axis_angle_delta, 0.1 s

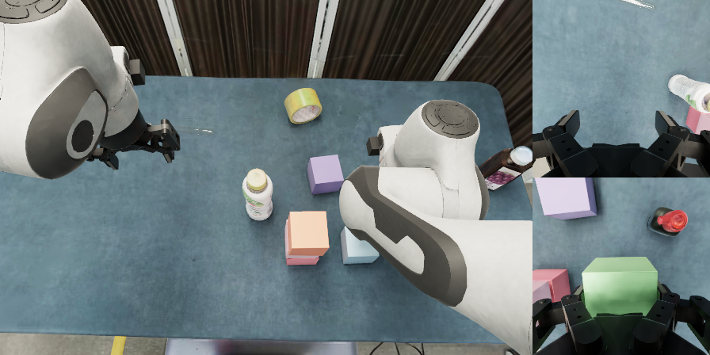R 444 -254 150, -3 -1 -100, 8 -100 1, 67. L 468 193 306, -1 0 -100, 16 -99 0, 85. Camera 206 -26 869, 38 1 -92, 2 -100 0

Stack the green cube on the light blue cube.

right position: -4.8 1.6 -0.6; rotation: 0.18 -0.72 -0.67 2.8; gripper: 2.7
left position: 0.0 0.0 0.0
